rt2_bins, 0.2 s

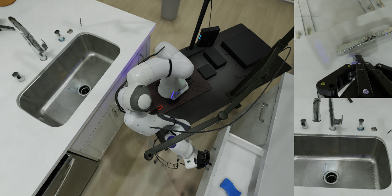R 33 561 107, -53 61 -59, -85 -42 33, 0. Camera 414 448 1230, -21 -38 -90, -88 48 0

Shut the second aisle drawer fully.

0 116 146 128 128 128 128 255
